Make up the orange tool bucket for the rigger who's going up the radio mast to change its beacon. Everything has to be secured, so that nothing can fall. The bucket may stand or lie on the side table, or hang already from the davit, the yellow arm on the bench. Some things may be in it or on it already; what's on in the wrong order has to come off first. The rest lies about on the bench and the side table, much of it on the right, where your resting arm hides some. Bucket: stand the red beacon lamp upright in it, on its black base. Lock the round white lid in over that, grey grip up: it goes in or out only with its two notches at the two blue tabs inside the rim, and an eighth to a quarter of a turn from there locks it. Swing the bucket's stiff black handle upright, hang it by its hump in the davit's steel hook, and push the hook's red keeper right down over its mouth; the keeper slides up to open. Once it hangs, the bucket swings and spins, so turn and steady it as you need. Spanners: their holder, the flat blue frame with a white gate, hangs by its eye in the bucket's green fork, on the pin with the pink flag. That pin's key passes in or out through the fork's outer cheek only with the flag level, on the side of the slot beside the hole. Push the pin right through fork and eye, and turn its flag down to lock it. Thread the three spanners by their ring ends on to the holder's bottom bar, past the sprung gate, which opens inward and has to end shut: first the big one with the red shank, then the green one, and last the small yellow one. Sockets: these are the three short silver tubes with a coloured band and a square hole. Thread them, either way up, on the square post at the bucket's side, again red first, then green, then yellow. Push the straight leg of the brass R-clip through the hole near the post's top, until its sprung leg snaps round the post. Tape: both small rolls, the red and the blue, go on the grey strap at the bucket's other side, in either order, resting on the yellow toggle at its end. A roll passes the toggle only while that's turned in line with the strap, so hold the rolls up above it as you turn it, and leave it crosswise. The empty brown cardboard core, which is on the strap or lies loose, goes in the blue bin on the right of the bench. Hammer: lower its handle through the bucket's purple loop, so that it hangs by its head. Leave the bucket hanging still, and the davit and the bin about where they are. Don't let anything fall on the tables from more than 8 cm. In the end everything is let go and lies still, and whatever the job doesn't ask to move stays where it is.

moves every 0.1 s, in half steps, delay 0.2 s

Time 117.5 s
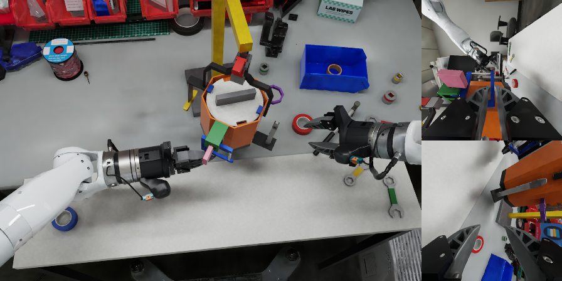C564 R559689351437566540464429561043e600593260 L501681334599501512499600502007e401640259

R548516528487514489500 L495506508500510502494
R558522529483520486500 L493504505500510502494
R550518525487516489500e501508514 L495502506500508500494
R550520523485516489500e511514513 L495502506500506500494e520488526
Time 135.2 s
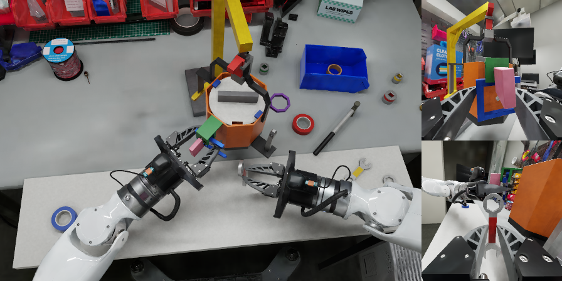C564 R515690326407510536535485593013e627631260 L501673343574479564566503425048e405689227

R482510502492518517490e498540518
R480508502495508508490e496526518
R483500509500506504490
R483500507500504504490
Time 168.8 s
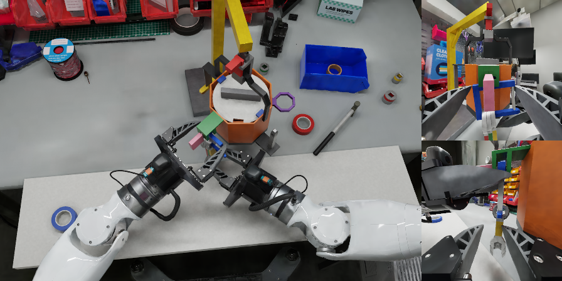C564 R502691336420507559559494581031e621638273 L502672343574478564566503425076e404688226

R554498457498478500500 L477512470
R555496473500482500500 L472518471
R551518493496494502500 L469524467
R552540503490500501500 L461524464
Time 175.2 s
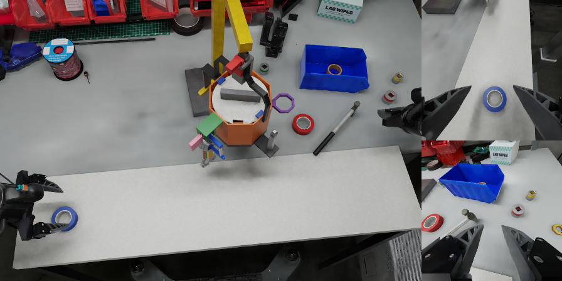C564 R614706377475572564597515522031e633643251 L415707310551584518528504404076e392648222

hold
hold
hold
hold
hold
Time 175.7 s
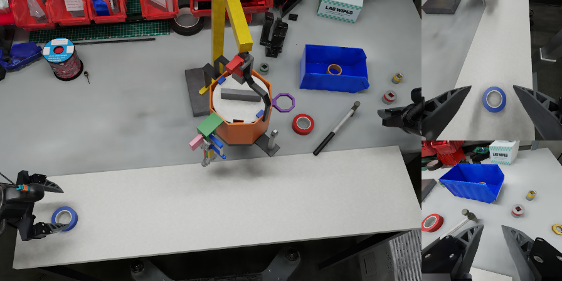C564 R614706377475572564597515522031e633643251 L415707310551584518527504404076e392648222

hold
hold
hold
hold
hold
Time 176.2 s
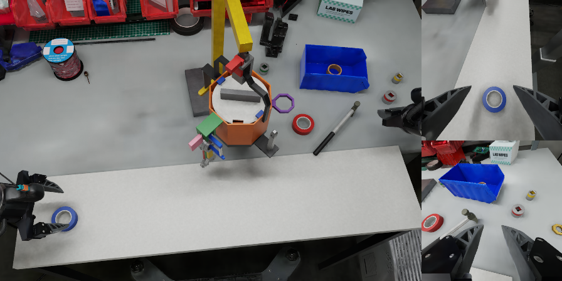C564 R614706377475572564597515522031e633643251 L415707310551584518527504404076e392648222

hold
hold
hold
hold
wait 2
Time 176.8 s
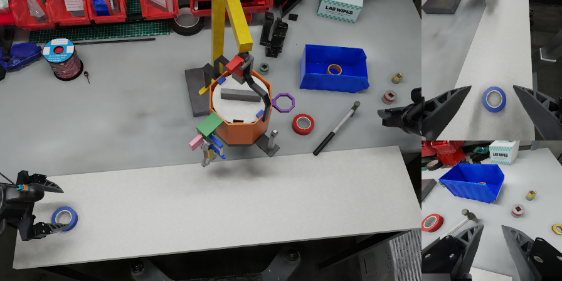C564 R614706377475572564597515522031e633643251 L415707310551584518527504404076e392648222

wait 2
R523500508498506498510 L494512497498502498500
R549500514497512494510 L491522493498504496500
R566502520495516491506 L489532489497506494500
R570504520495518491500 L489532489497508494500
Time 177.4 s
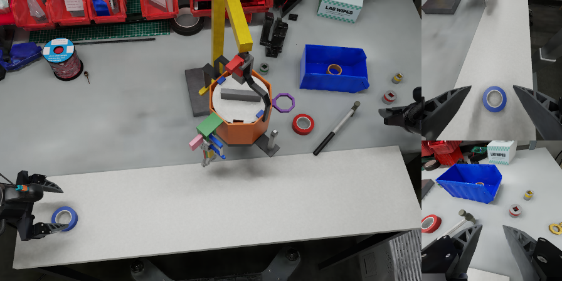C564 R618706379479574564598513518040e632642253 L414709309553583517526503403076e392648223

R569506518495518491500 L489532491497508494500
R569508516495518493500 L493530493496504496500
R571506518495518493500 L494530497
R567506516495516491500 L498526500500502500500
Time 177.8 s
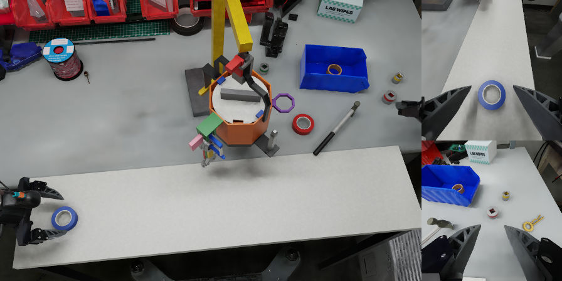C564 R632706383491577564600508505041e630639258 L412715307557581512522500402076e392648225

R541504508495510493500 L500518498
R534506505496508496500 L500512500
R535504509496508496500 L500510502
R535504507496508496500 L500510502
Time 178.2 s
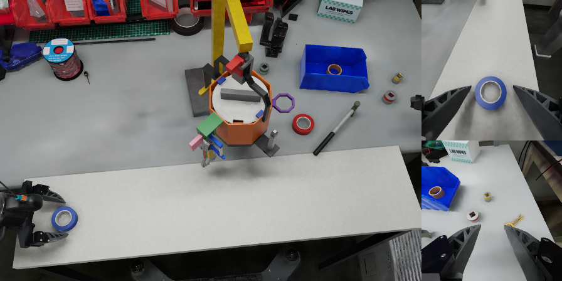C564 R642706385499579562600504496041e628637263 L412719307557581512521499402076e392648227

R526504506498506498500 L500510502
R522504504498506498500 L500508500
R518504504 L500506500
R516502503498504498500 L500506500
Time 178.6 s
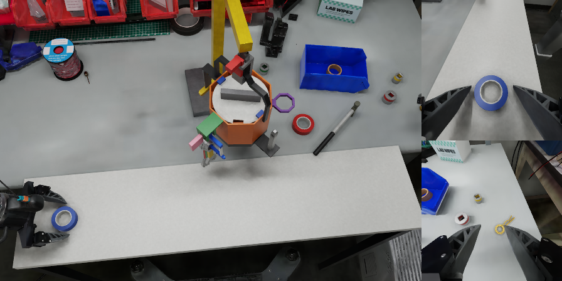C564 R647707387504580560600502492041e626636266 L412721307557581512521499402076e392648227

R516502501 L500506500
R516502503498504498500 L500506500
R516504503 L500506500
R508504501 L498504500
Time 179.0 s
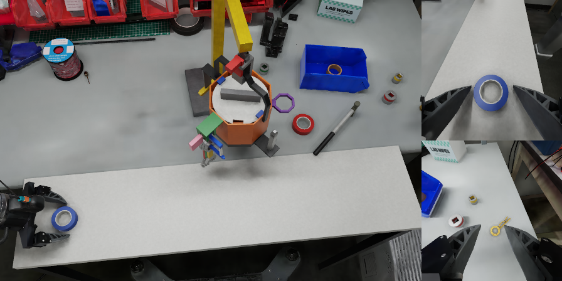C564 R650707388506580559599500489041e625636268 L412721307558581512521500402076e392648227

R504502498 L498504500
L498504498
L498504498
L498504498
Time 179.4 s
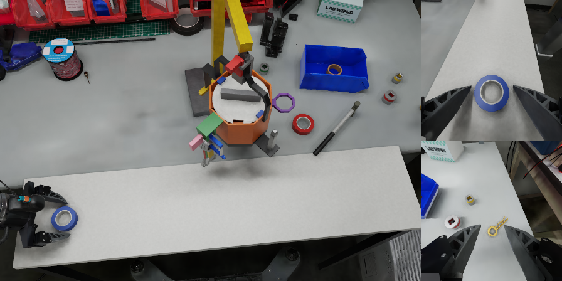C564 R651707388507580559599500489041e624636269 L412721308558581512521500402076e392648227

L498504498
L498504498
L498504498
L498504498
L500504498
L500504498
L498504498
L498504498
L498504498500500500460
L500504498500500500460
L498504496498500500460
L498504498498500500460
L498504498498500500460
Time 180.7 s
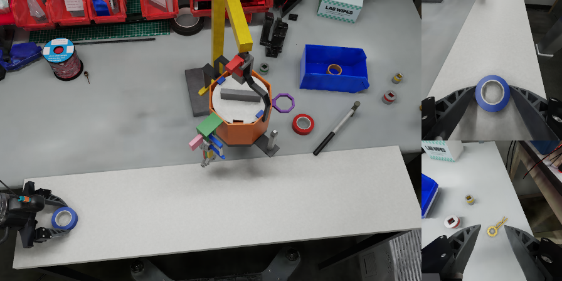C564 R651707388507580559599500489041e624636269 L412721308558581513521500402058e392648227

L498504498500500502460
R500524500 L504490500
R500546498 L510478505
R503560494496502500500 L529464515500498498490
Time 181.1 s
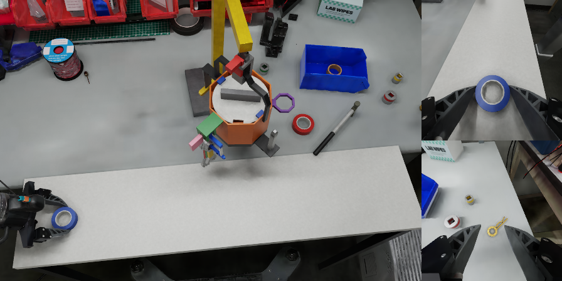C564 R651709389507580560599500489041e624637270 L412721308557581512521499402058e392647227

R503562494 L544456526502494498490
R502546496 L552464527502492500490
R500530496 L548474524504492500490
R500518500 L541480518504494500490
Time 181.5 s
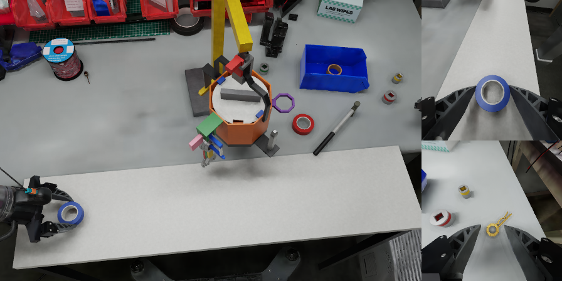C564 R651719388507581559599500488041e624639271 L421715312557581514526498403058e392647226

R500510500 L523486510
R500504500 L519488510502498498490
L519488512502496498490
L521488512502496500490
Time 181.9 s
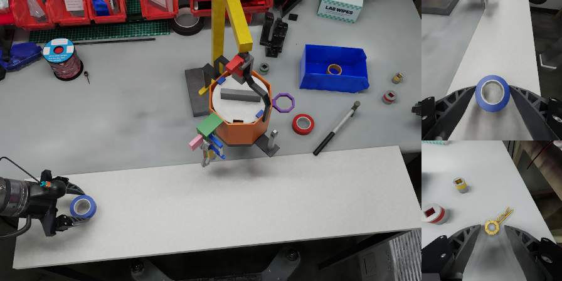C564 R652721388507581558599500488041e624640271 L425713313556581516528499404058e392647226

L519488512
L515488509
L515488509502498498490
L515488509
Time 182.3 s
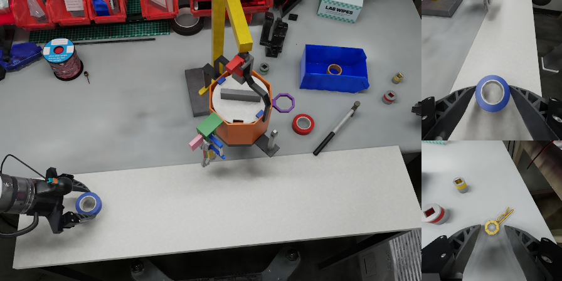C564 R652721388507581558599500488041e623640272 L429712315556581517530499405058e392647226

L515490509502496500490
L511490507
L506492503
L500494504
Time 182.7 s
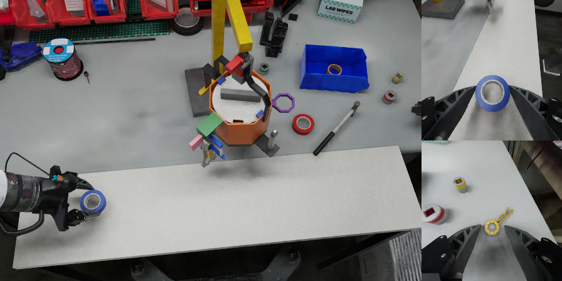C564 R652721388507581558599500488041e623640272 L432711316555581518532499405058e392647226

L500494504
L500494504
L500494504
L500494504
L500494504
L500496502
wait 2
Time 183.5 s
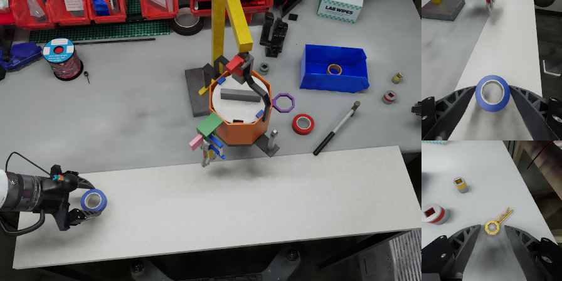C564 R652721388507581558599500488041e623640272 L431711316555581519532500405058e392647225

hold
R500500500500500500460
R500500500500500500460
R500500500500500500474
R500500500500500500476
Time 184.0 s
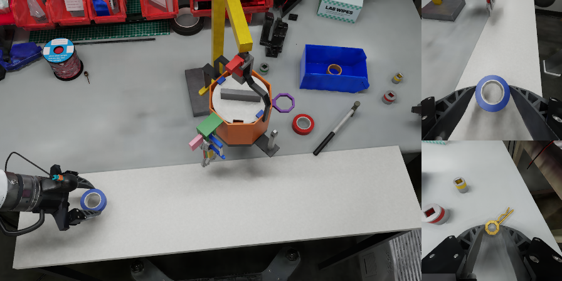C564 R652721388507581558599500488024e623640272 L431711316555581519533500405058e392647225

R500500500500500500476
R500500500500500500476
R500502498
R500504498
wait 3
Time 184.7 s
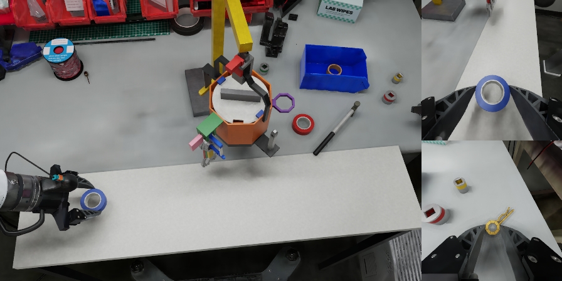C564 R651721388507581559599500488024e624639271 L431711316555581519533500405058e392647225

R500502498
R498478496
R497456494
R473452486502490500490
R448462473502482500490
R441472469500482502490
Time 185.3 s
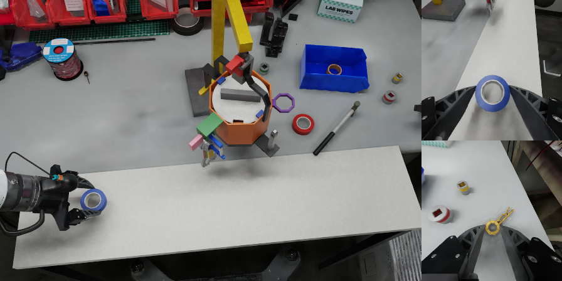C564 R650715386506581558600499490024e625639267 L431710316555581519533500405058e392647225

R437478468500482502490
R435484466500480502490
R433490462500478500490
R456492478500486500490
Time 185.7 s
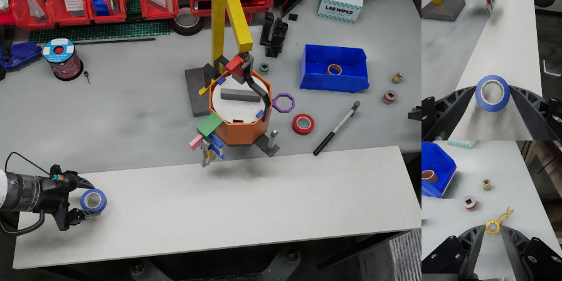C564 R638712378498582557600500504024e630639258 L431710316555581519533500405058e392647225

R454492478500486502490
R447490467500482500490
R435492462500480502490
R456490478500488502490
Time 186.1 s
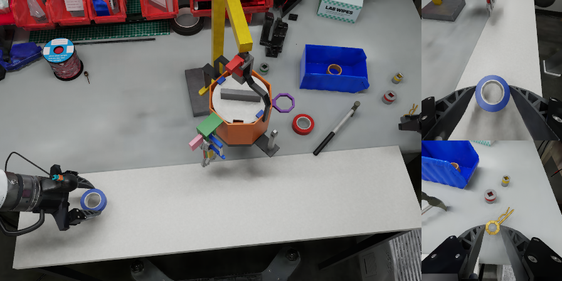C564 R628711371492582556599499516024e632642252 L431710316555581519533500405058e392647225

R456490478500488500490
R447490469500482498490
R433490462500478502490
R456488478502486502490
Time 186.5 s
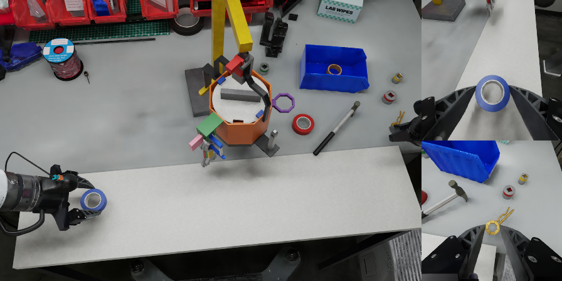C564 R618711365486583554596499527024e634646247 L431710316555581519533500405058e392647225

R458490478502488500490
R447492469500482500490
R433490462498478500490
R460490476500488500490
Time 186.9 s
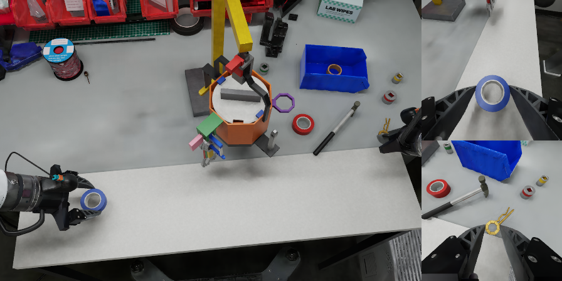C564 R606710358478583551592500540024e635650242 L431710316555581519533500405058e392647225

R458490478500488500490
R449492467500482500490
R435490462500478500490
R460494476500488500490
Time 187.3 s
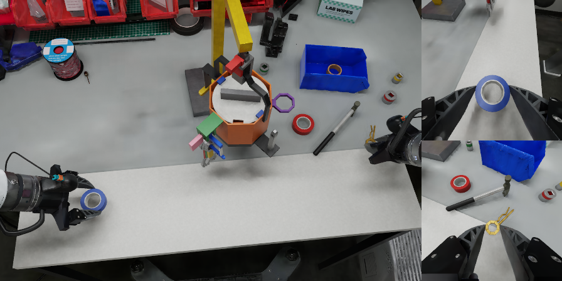C564 R598708352474584548587500549024e635652240 L431710316555581519533500405058e392647225

R458494476500488500490
R449496467500482500490
R435494460498478500490
R460496474498488500490e500488496
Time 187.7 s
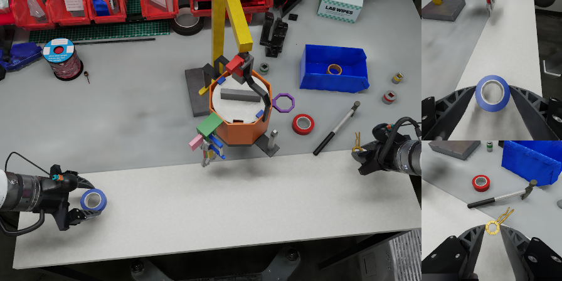C564 R586707345468584543580500560024e635653238 L431710316555581519533500405058e392647225

R458500476500488498490
R447504469500484498490
R433502464498480500490
R458500478498488500490
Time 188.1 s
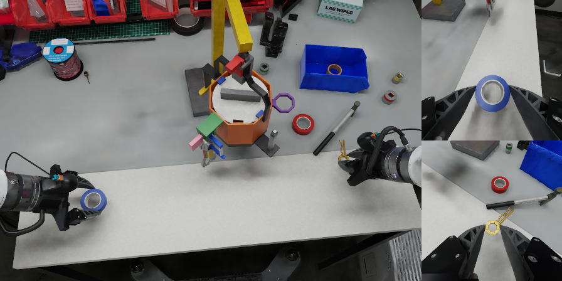C564 R578707340465584540575500566024e635652238 L431710316555581519533500405058e392647225

R456502480500488498490
R444506473500484498490
R431508466498480498490
R458506480498488498490
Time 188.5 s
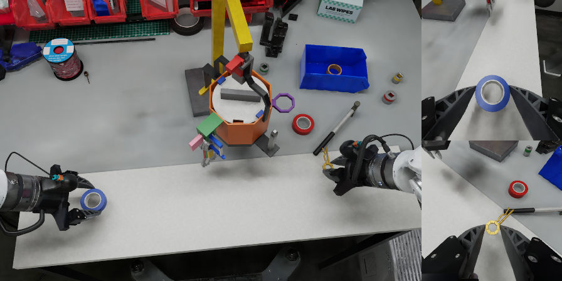C564 R567707335461585536568500574024e635651240 L431710316555581519533500405058e392647225

R458506480498488498490
R444508475500486498490
R433510468500482498490
R458508478498488500490
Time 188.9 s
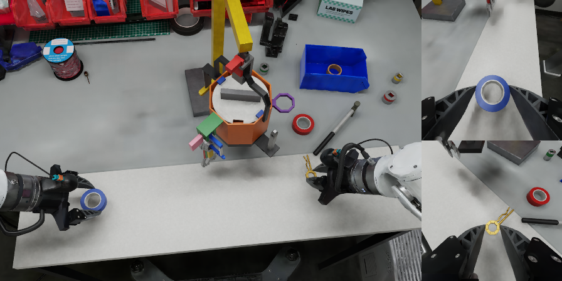C564 R556709330459585531560500580024e634648244 L431710316555581519533500405058e392647225

R457508482498490500490
R444508479500488498490
R432510470498486498490
R458508480498490498490
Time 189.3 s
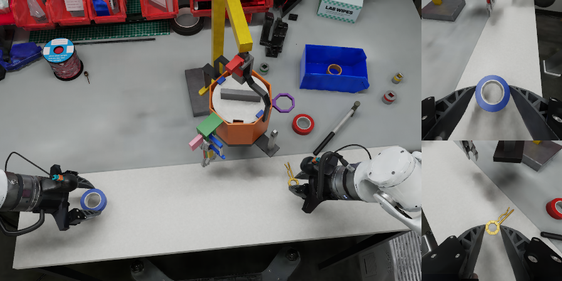C564 R545710326456586527553500585024e633645249 L431710316555581519533500405058e392647225

R457506486500494498490e489494531
R441504485502496498490e484490545
R428506475500492500490
R455504484500494500490
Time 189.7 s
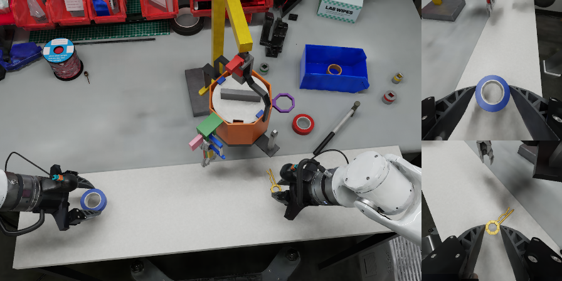C564 R534711322456586525550500587024e631641257 L431710316555581519533500405058e392647225

R457504490
R439504488
R427504483500500498490
R455502490e468466541
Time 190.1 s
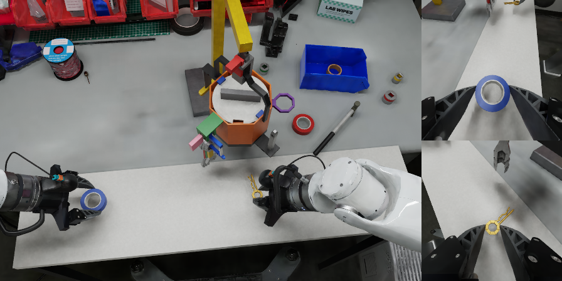C564 R523712320455586524548501588024e626637266 L431710316555581519533500405058e392647225

R454502494502502498490e464464541
R442502497502508498490
R430502492500508498490
R454502494
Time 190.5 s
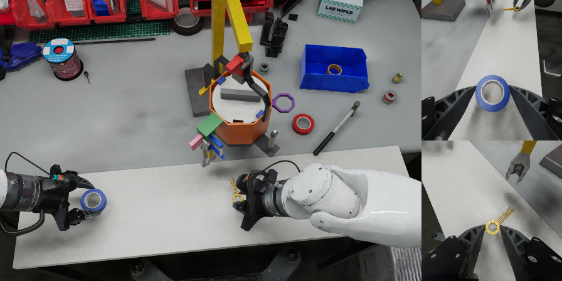C564 R511713318457586526552501585024e618631276 L431710316555581519533500405058e392647225

R454500502502508500490
R439500505502516500490
R428500502502514500490
R454500502502508500490
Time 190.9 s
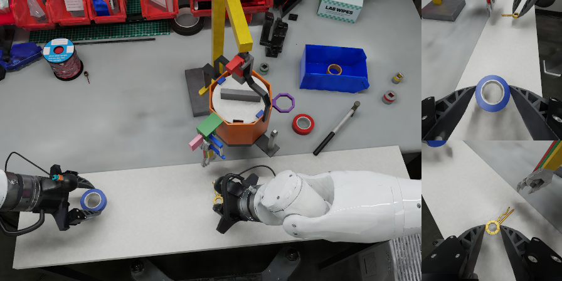C564 R500713317459586529559501581024e606627286 L431710316555581519533500405058e392647225

R455500510502512500490
R440502521502518500490
R428502522502518500490
R454500516502512500490
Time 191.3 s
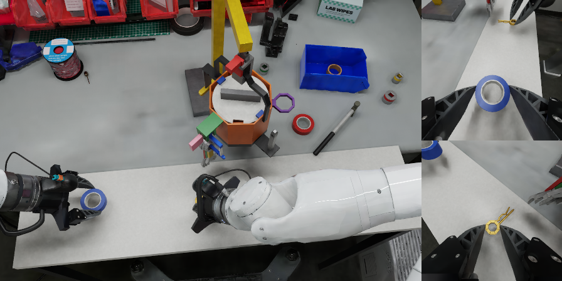C564 R487714319463586534569500573024e591624295 L431710316555581519533500405058e392647225

R456498522502512502490
R447502535504518502490e438518523
R436502540504520502490e426524523
R458502522500512502490
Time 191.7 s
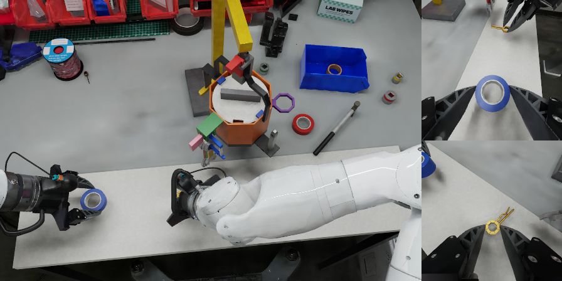C564 R477714325467585540576500564024e577625299 L431710316555581519533500405058e392647225

R461500531502512502490
R454502546504518502490
R445502549504518504490
R457502558506516505490
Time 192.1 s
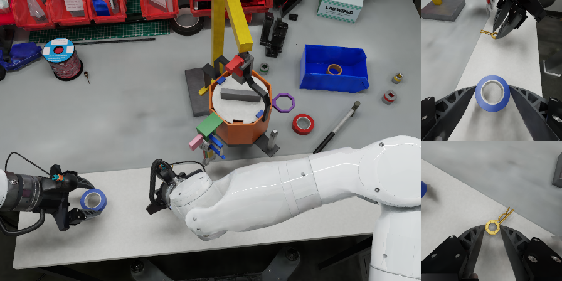C564 R467715332470584545583500556024e566628302 L431710316555581519533500405058e392647225

R468502565506516503490
R478502562506514503490
R485506553504508502490e480526504
R490510541502506500490e486526505
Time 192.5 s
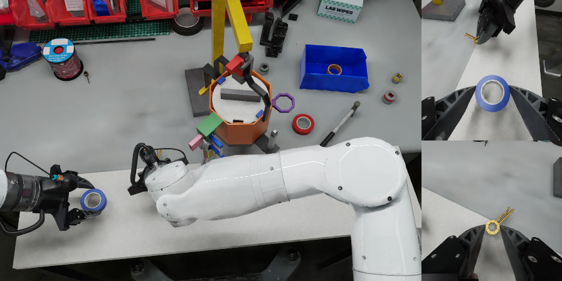C564 R461715344472582551588500548024e557632303 L431710316555581519533500405058e392647225

R491512531
R492508525502504502490
R496506524
R497504514
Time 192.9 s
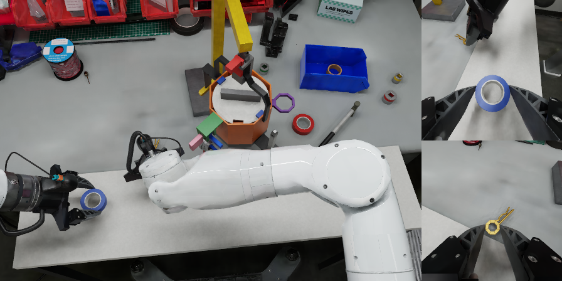C564 R459717349473581552589501545024e555635303 L431710316555581519533500405058e392647225

R499506508
R499512506
R499516506
R499514506
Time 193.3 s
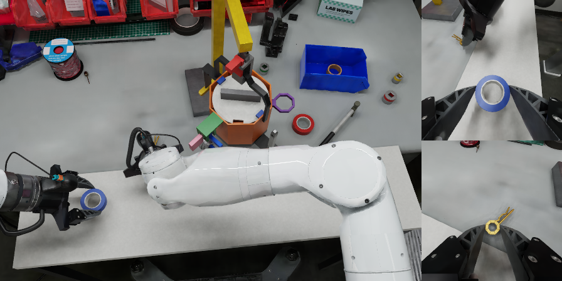C564 R459718351473581552589501545024e554636303 L431710316555581519533500405058e392647225

R499512506
R499508506
R500504504
hold
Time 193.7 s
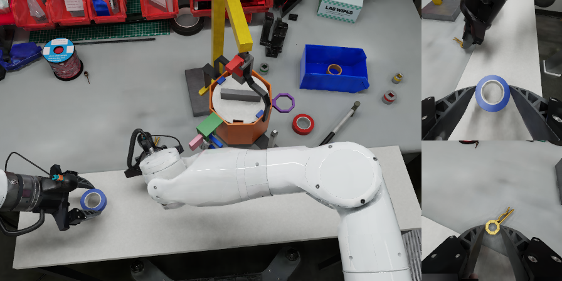C564 R459721352473581552590501545024e553638303 L431710316555581519533500405058e392647225

hold
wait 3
R500498500502500500528
R500498500500500500528
R500500498500500498522
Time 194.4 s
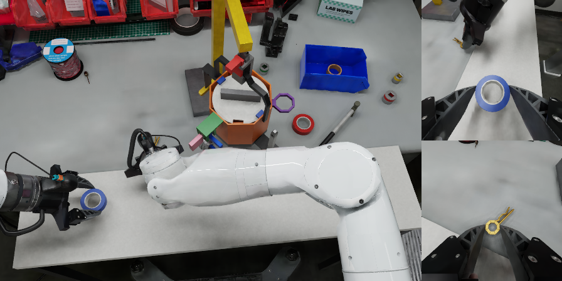C564 R459721352473580553590501544029e553638303 L431710316555581519533500405058e392647225

R500500500500500500505
hold
hold
hold
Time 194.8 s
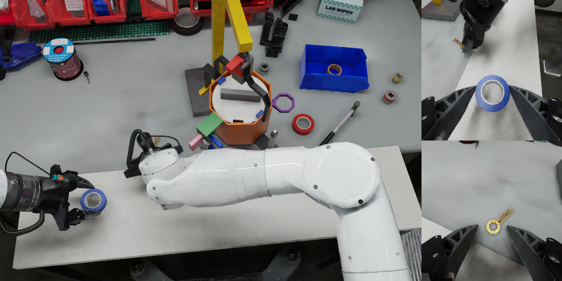C564 R459721352473581553589501545051e553637303 L431710316555581519533500405058e392647225

R503478490
R504456480
R508462457498494498500
R514482437496490498500
R519492427494488497500
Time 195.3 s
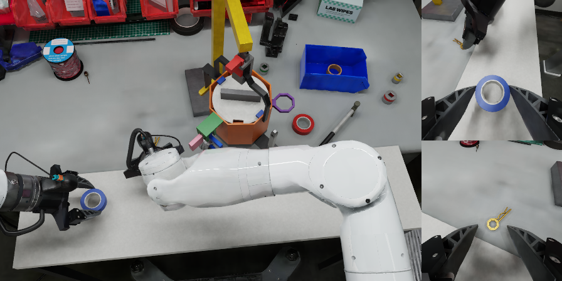C564 R460715346473582551589500546051e556634303 L431710316555581519533500405058e392647225

R512494455498492498500
R522496460498490498500e532504503
R537496449496484498500e552504503
R542500437494482497500
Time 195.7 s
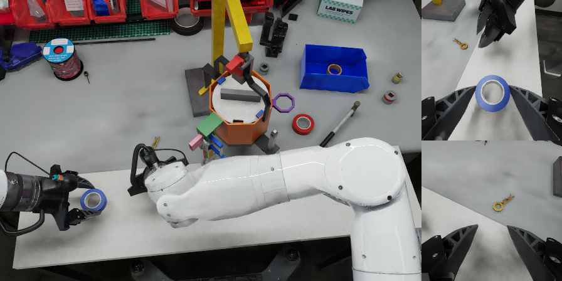C564 R465714336471583547585500553051e563632303 L431710316555581519533500405058e392647225

R526498458498488498500
R533496467498486498500
R550494462498482498500
R560496459498480498500
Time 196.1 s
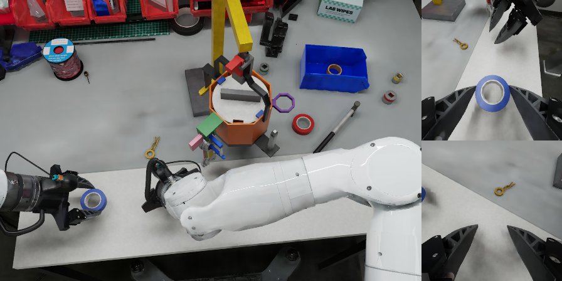C564 R471714328468585542580500561051e572632302 L431710316555581519533500405058e392647225

R539498469498486498500
R544498476498486498500
R559496473498480498500e579510475
R571498472498480498500e591514466
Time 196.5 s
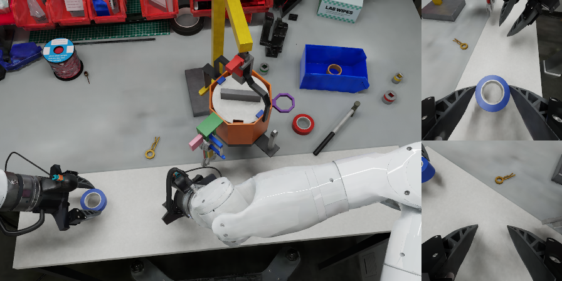C564 R481714321464585537572500570051e584631299 L431710316555581519533500405058e392647225

R542498478498488500500
R547500488498488500500
R561498491498482500500
R575498495498482498500
